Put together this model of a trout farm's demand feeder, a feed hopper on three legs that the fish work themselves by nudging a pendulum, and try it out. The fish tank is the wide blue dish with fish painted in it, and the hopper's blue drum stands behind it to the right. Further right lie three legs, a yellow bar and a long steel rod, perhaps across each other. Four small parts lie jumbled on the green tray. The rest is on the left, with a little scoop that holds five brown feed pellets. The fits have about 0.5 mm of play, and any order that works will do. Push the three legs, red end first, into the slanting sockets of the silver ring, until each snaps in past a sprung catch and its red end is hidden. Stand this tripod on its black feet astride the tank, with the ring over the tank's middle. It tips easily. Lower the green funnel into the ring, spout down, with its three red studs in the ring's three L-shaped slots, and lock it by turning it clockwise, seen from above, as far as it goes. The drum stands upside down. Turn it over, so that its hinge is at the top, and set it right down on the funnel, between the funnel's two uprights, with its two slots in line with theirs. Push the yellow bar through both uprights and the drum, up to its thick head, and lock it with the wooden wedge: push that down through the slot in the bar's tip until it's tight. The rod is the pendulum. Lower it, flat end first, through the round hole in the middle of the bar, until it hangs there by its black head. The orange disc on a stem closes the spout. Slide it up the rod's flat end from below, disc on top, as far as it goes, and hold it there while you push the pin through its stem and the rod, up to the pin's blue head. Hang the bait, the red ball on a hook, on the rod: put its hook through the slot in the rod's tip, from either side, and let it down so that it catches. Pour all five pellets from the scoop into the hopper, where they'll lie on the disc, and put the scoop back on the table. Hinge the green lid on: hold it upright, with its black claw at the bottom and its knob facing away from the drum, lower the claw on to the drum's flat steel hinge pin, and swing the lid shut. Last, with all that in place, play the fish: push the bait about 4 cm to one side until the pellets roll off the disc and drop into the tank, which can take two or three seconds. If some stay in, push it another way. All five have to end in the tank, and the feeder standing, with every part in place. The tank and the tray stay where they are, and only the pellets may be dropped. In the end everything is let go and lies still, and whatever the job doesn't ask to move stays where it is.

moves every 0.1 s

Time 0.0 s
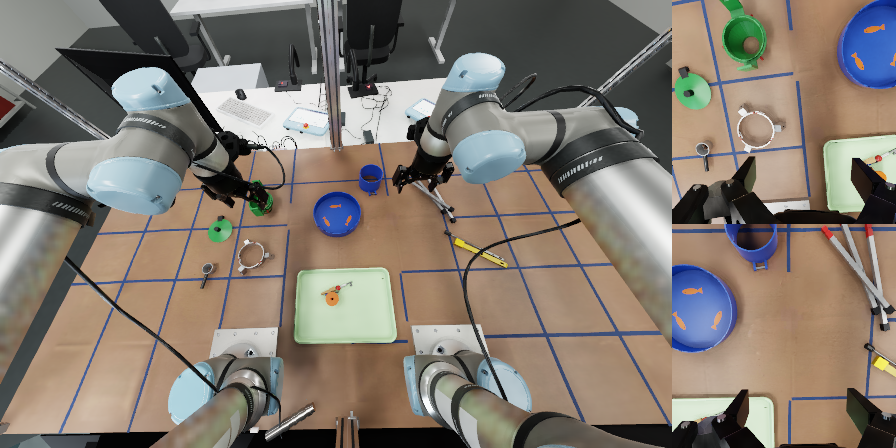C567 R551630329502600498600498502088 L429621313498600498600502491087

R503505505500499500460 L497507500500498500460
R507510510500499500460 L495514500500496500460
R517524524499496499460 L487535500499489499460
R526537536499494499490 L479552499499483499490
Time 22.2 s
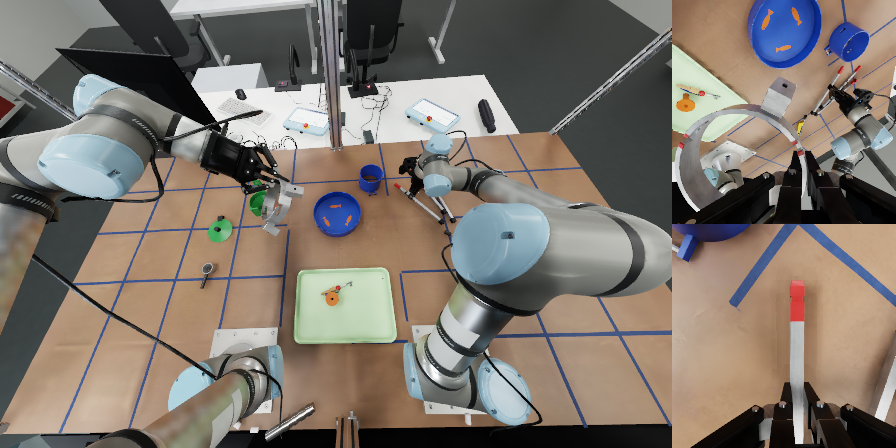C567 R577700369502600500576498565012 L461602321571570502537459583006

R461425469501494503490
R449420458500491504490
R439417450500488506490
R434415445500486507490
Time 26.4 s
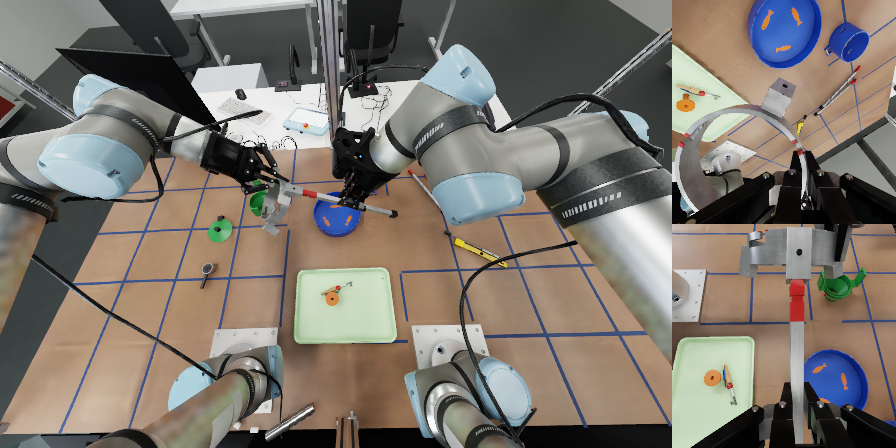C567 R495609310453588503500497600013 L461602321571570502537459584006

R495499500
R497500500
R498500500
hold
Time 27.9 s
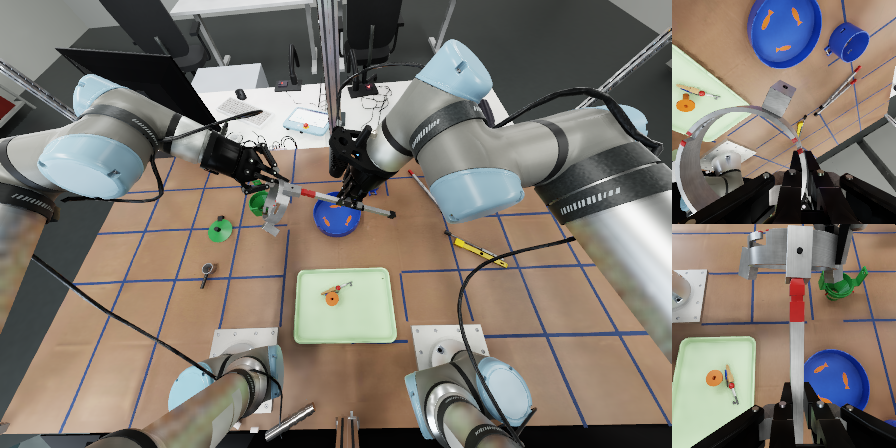C567 R494608309454589502500498600012 L461602321571570502537459584006

R507501496497502495490
R506501497497502496490
R505501498498502497490
R504501499
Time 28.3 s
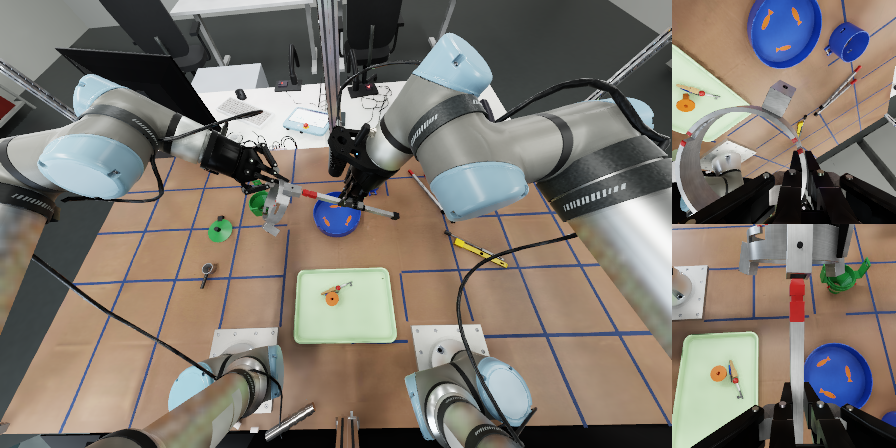C567 R495608309457590501501500600012 L461602321571570502537459583006

R503501499
R502502499
R501502500
R501501500
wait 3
R500500500500500499490
R499499499499500498490
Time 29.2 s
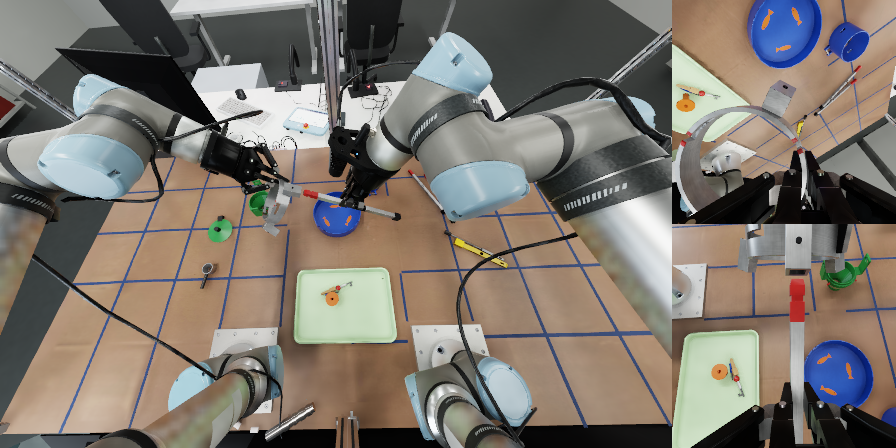C567 R496609309458591501502500600012 L461602321571570502537459583006

R498497499499500497490
R496496499499500497490
R495495499499500497490
R493495500
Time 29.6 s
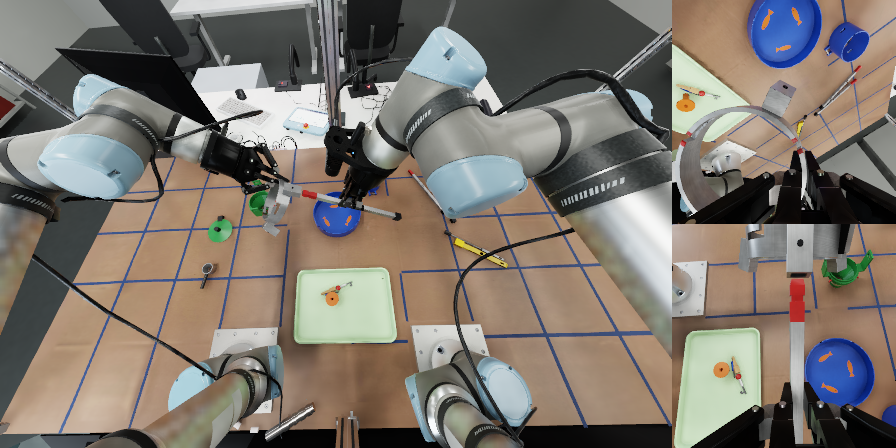C567 R495608308461592500502501600012 L461602321571570502537459583006

R493495500
R493496501
R494497501
R495497500
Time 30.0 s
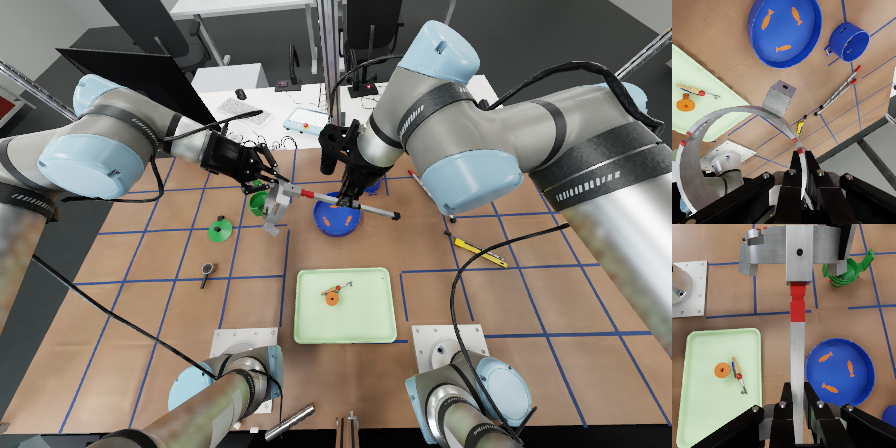C567 R494607308462592499502502600012 L461602321571570502537460583006

R497498500
R498498500
R499498500
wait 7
R499500500
R498499500
R494497500
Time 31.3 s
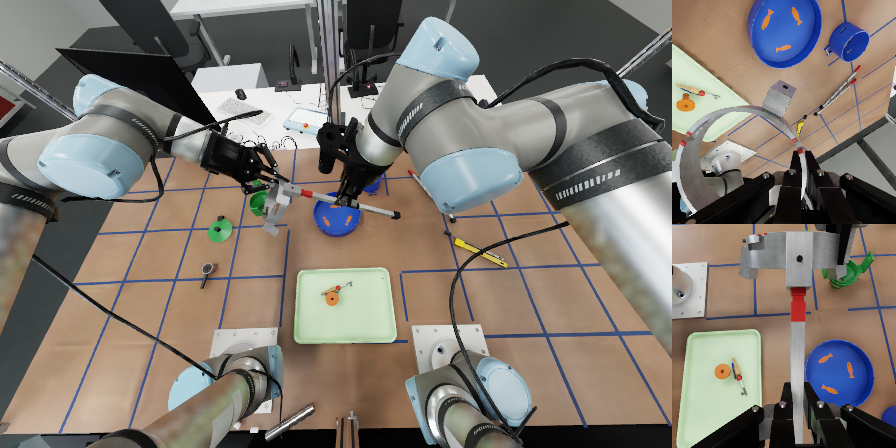C567 R493606308461592499502502600012 L461602321571570502537460583006

R490495500499500499490
R486493500
R484492500
R485492500
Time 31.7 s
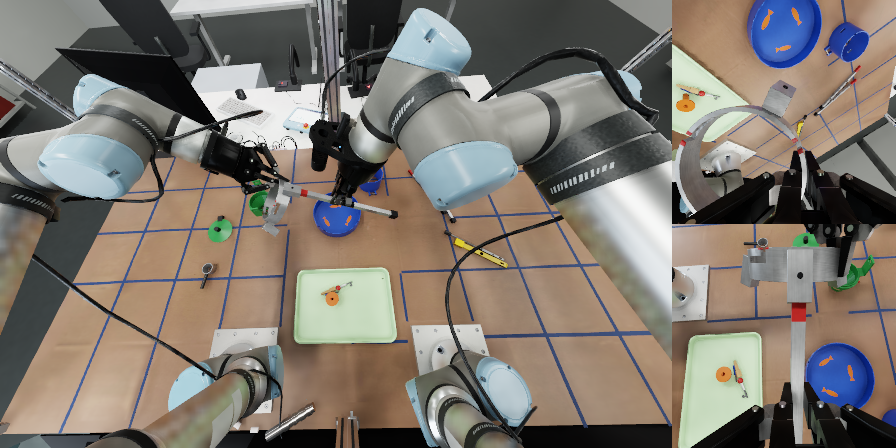C567 R490605308462592499502502600012 L461602321571570502537459583006

R485493500499500498490
R488494500
R491496500
R494498500
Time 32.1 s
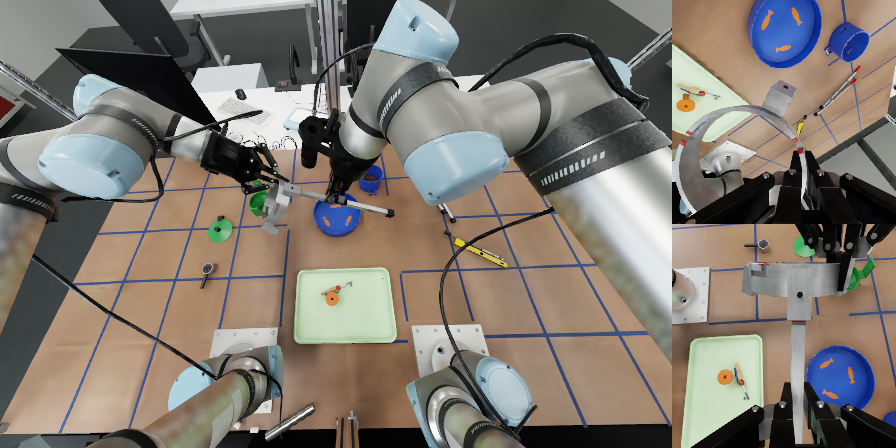C567 R488603308463593498502503600013 L461602321571570502537459583006

R496499500
hold
hold
hold
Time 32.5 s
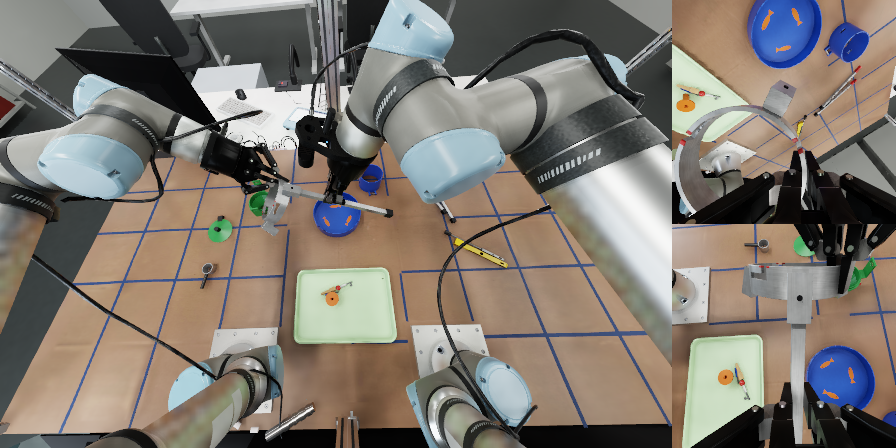C567 R487603308464593498502503600013 L461602321571570502537459583006

hold
hold
R500500500500500501520
R500500500501500501520
R500500500501500501520
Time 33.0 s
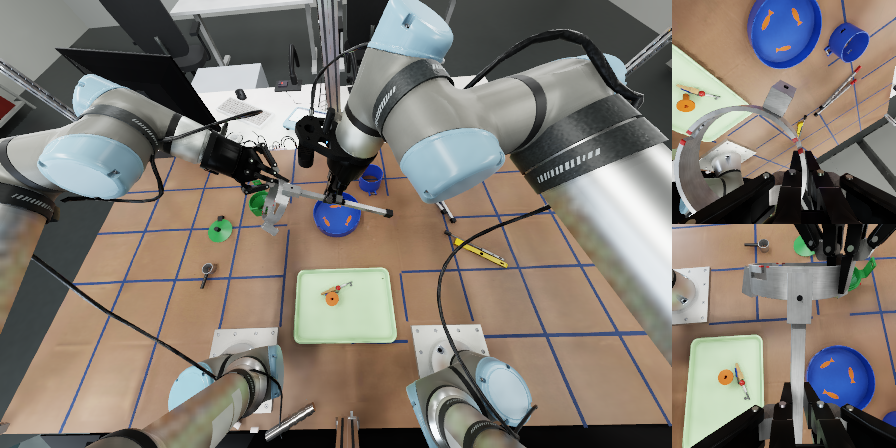C567 R486603308463593498502503600018 L461602321571570502537459583006

R500500500501500501520
R501501500500500500510
hold
hold
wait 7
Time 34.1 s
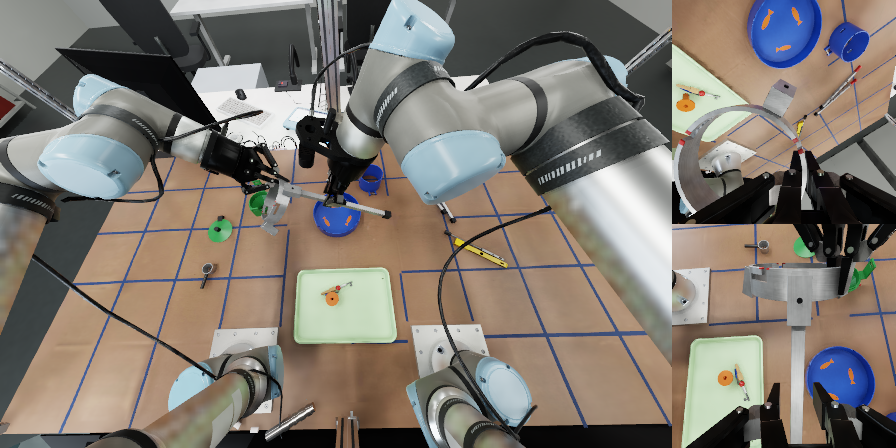C567 R487603308463593498502503600033 L461602321571570502537460583006

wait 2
R502495500
R503491500
R511485503500502499500
R519481506499503499500
R534490516498507498492
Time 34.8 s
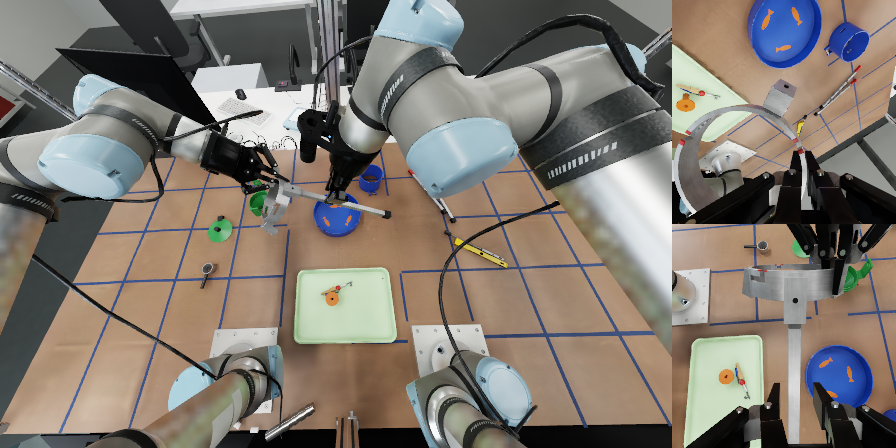C567 R489600309463593498503503600033 L461602321571570502537460583006

R548500524496511497492
R563520536495516495492
R574536544493520494490 L500501500499499500494
R581550550492523492500 L498503502494494500494
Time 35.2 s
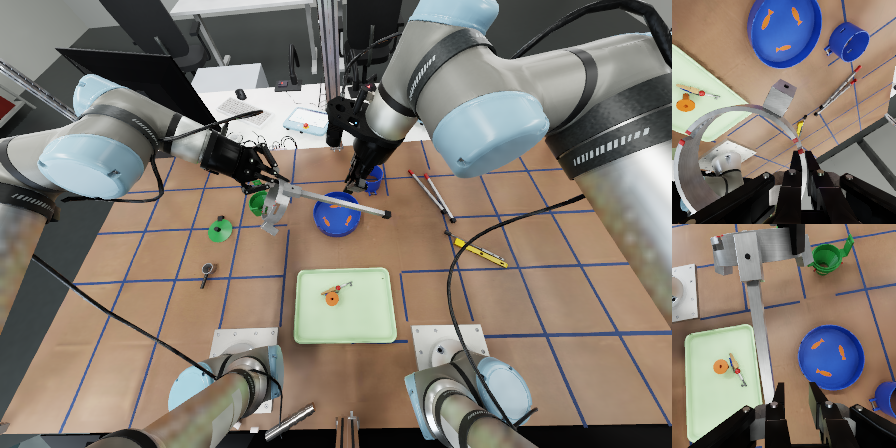C567 R500602316466594499513506599024 L461602321571570502537460583006

R586560553491524492500 L496505504488489501494
R588565555491525492500 L491510506479480501494
R590567555492526492500 L487514508471472502494
R590568554492527492500 L484516507464466502494
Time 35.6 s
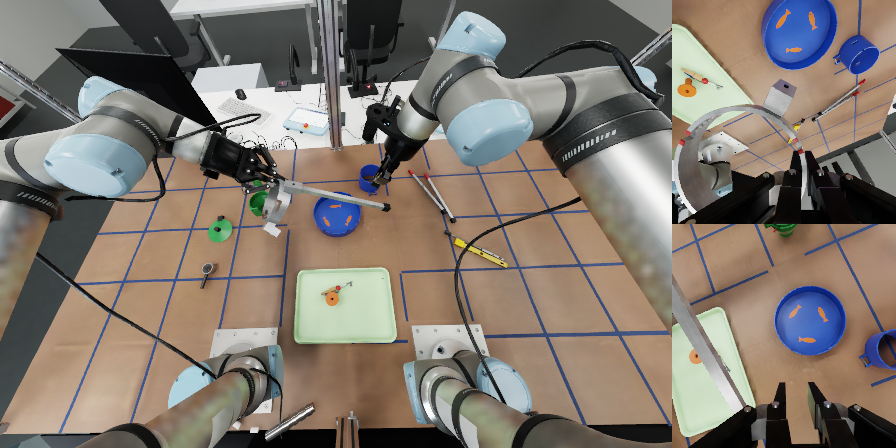C567 R522618331473596498535512593022 L460604322570571502524474593006

R590569553493527491500 L482519506460462503494
R590570553493527491500 L481520503458460503494
R590571552493527491500 L480521500456458503494
R590572551494527491500 L480521496456458503494
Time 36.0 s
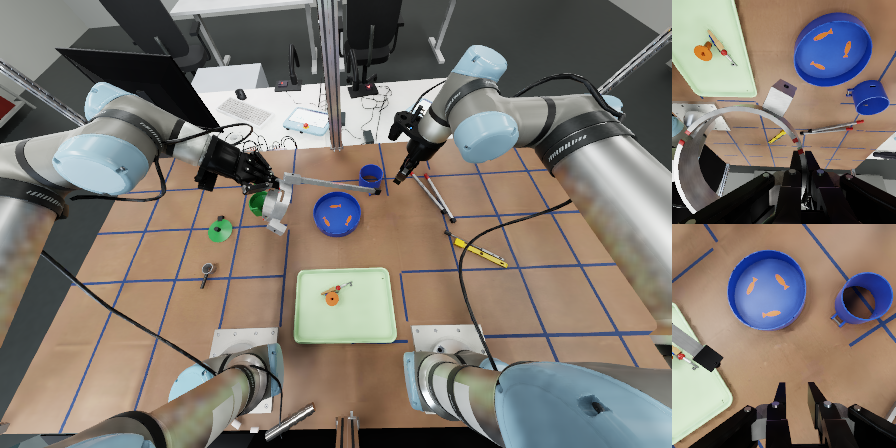C567 R544634344479598498556513582022 L455609323569573500492508599006

R590573550494527492500 L480521492455457503494
R590574549495527492500 L481520488455458503494
R589575548495527492500 L482518485455457502494
R588577547496527492500 L484516482455458502494
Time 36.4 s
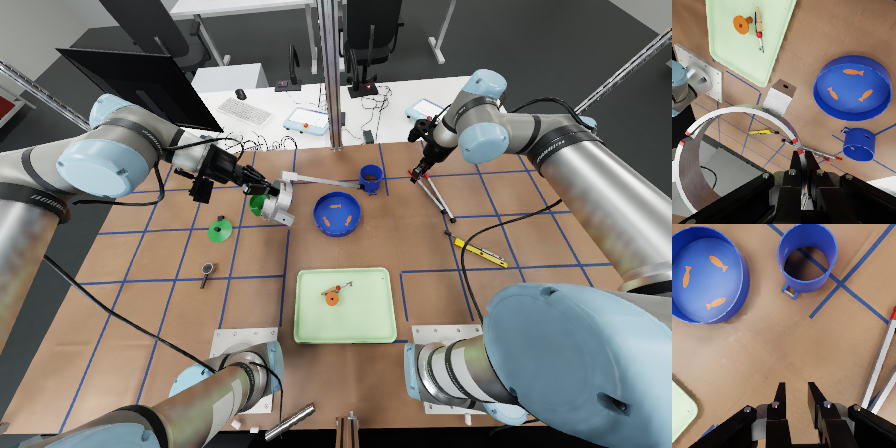C567 R565652357486599498574512566022 L451614321568573496459542581006

R588578546496527491500 L486514480455457502494
R587579546497526491500 L488511477455458503494
R586579546497526491500 L489510475456458503494
R584580544498525492500 L492507476460462503494
